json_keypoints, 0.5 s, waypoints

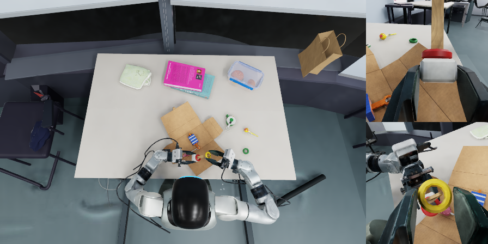R 211 -99 175, 34 93 -12, 89 -36 -27, 32. L 210 -32 98, -2 -100 -5, -100 2 3, 34. Camera 57 32 1079, 33 -1 -94, 2 -100 1
{"right": {"points": [170.4, -211.1, 189.7, 188.1, -89.8, 182.1, 234.9, -108.9, 168.1]}, "left": {"points": [212.5, 88.1, 104.7, 183.5, -31.3, 99.2, 237.2, -32.1, 97.4]}}

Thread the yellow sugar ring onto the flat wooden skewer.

{"right": {"points": [169.7, -193.1, 165.9, 191.4, -73.7, 155.3, 228.8, -88.8, 144.3]}, "left": {"points": [211.6, 88.1, 105.9, 190.2, -31.5, 99.4, 229.8, -31.9, 98.2]}}
